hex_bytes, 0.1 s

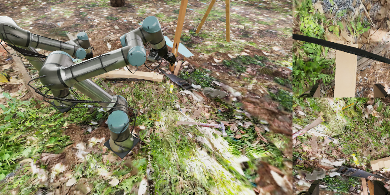R 112 555 914, 30 87 40, -80 1 59, 87. L -480 869 1357, 2 99 15, -10 -14 98, 87. Camera 1040, 0 67 74, 100 0 0

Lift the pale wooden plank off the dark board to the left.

80080080080080080000B8027FE7FA800800800014
